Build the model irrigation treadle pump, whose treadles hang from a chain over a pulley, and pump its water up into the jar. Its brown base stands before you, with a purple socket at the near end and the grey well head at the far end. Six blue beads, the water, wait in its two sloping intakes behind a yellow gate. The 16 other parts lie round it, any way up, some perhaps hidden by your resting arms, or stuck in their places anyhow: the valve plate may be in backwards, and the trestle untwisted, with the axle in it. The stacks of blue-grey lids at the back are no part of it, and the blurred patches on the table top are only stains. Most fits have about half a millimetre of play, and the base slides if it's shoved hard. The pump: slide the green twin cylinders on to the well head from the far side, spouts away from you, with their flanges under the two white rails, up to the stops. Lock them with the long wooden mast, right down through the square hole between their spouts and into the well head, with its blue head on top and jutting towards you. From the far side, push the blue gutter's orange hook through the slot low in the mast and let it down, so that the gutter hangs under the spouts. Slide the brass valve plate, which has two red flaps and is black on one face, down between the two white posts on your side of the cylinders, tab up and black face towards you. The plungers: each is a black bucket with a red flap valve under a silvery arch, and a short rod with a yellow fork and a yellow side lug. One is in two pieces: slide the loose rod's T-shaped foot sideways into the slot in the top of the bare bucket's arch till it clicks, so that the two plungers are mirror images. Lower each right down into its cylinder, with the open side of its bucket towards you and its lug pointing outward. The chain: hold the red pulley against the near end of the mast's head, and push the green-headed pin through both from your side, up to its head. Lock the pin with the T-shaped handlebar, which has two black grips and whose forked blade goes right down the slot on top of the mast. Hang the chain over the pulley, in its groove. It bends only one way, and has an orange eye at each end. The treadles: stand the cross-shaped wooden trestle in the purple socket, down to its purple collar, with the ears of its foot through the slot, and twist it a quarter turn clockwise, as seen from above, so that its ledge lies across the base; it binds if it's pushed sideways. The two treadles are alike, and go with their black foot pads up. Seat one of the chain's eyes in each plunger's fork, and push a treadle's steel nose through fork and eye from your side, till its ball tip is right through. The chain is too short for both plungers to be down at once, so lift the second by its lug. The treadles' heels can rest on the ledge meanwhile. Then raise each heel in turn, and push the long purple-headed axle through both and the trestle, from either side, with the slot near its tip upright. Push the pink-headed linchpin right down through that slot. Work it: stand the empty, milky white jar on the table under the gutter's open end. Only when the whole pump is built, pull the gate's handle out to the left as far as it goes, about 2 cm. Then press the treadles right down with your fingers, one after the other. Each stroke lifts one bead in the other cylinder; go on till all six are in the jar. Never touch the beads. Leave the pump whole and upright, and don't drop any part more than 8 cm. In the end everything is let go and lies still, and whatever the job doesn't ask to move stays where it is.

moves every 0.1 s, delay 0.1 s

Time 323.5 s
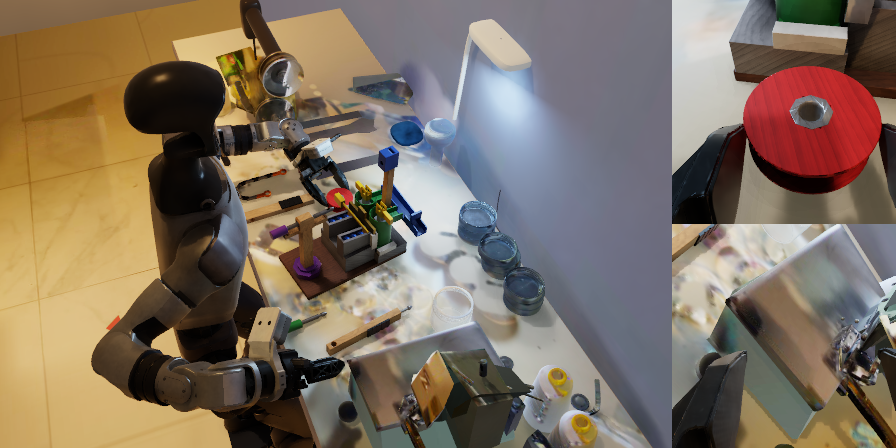C548 R496708370571554544570438464057e424698368 L501747489558541429422500437053e432720505

R482501478476502501494e486486508
R483501480477500501492
R483501481477500501495
R482503484477498503493
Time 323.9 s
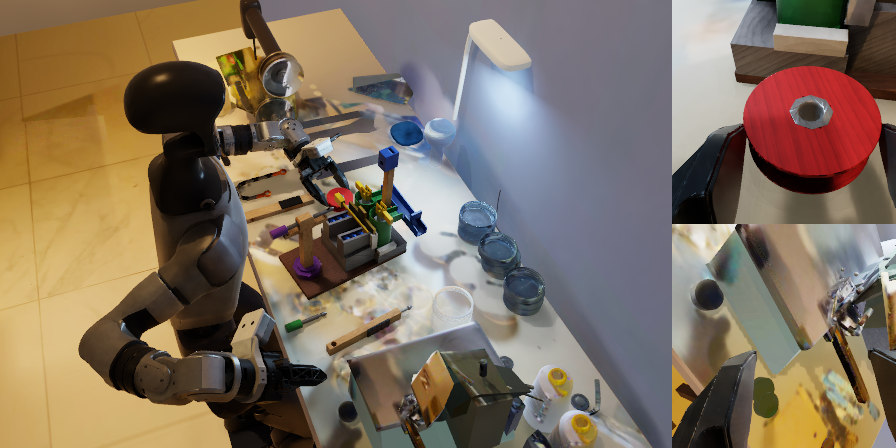C548 R490708364572564528569430482048e420695371 L501746490558541429423500437053e432720505

R482505487477496504494
R482506492479493505490e492489506
R482508494480491506492e492488505
R484509499482488507491
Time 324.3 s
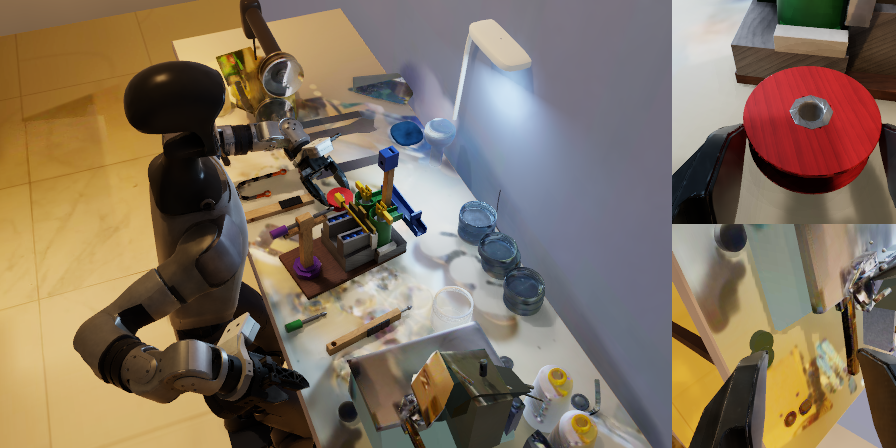C548 R485710361568571515571430507037e418694373 L501746490558541429423500437053e432720505

R486510502484486506494
R486511506486485507492
R486511507487484507495
R488512510489483507495e498490500
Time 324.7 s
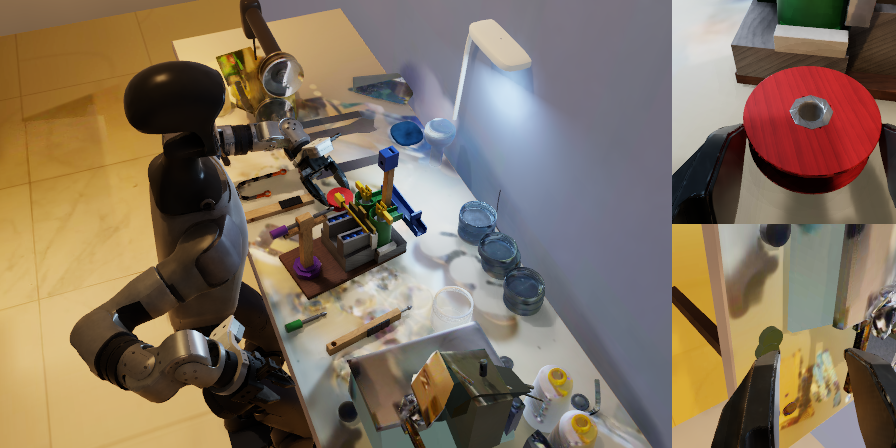C548 R481713363561578513571438533027e417693373 L501746490558541429423500437053e432720505

R489513513490482507500e499489499
R490515515492481507500
R492515516494480507500
R493514517495480507500
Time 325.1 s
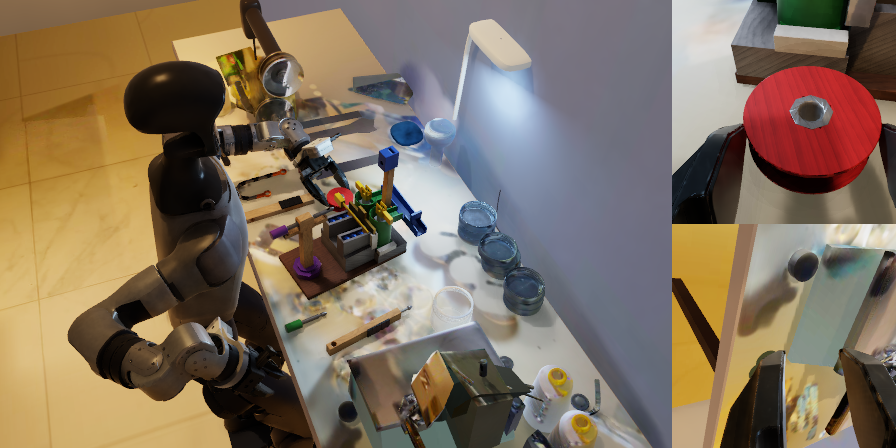C548 R478718368553583517564448556023e417691372 L501746490558541429423500437053e432720505

R492515518495480507500
R493515518496480506500
R493515519496479506500
R494515519497479506500
